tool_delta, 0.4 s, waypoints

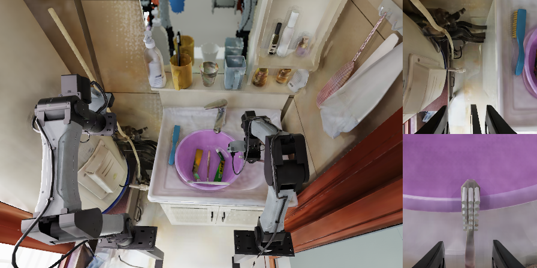R 216 835 452, 13 99 -2, 10 0 99, 39. L -306 555 414, 1 89 46, 100 0 -3, 32. Camera 873, -1 82 57, 100 1 0

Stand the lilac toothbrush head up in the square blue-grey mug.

R495501523500500502499 L500500500500500500501
